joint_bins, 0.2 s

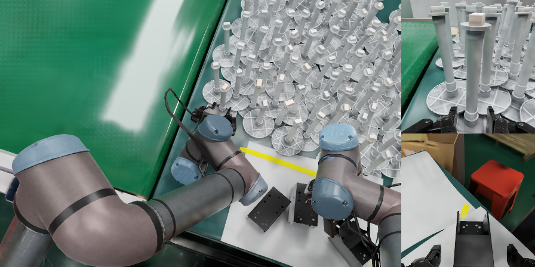R joints 74 -85 121 -105 -120 -52, 350 -404 109, -43 -39 -82, -67 74 0, 87. L joints 44 -48 89 -7 63 -16, 683 -41 15, 84 -22 -50, -26 -97 0, 44. Camera 154 -44 1099, 38 5 -93, 13 -99 0

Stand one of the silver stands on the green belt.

128 128 128 128 128 128 253 128 129 127 128 128 128 129
